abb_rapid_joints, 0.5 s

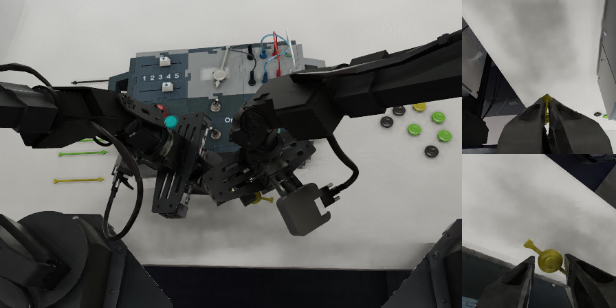R joints 64 11 33 10 42 -155, 118 29 113, -9 12 -99, -55 82 15, 25. L joints -36 -8 65 -62 34 -62, 124 73 110, -10 -52 -85, 98 -19 0, 2. Camera -105 6 706, 44 9 -90, 3 -100 -8
T_ROB_R: MoveAbsJ [64.4,10.9,33.4,9.8,42.5,-155.3], vmax, fine, tool0;
T_ROB_R: g_MoveTo 25.3;
T_ROB_L: MoveAbsJ [-36.1,-7.9,65.2,-61.7,33.7,-62.3], vmax, fine, tool0;
T_ROB_L: g_MoveTo 2.3;

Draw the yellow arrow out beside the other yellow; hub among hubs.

T_ROB_R: g_MoveTo 21.9;
T_ROB_L: MoveAbsJ [-25.5,-9.8,67.5,-57.9,38.7,-56.4], vmax, fine, tool0;
T_ROB_L: g_MoveTo 0.0;
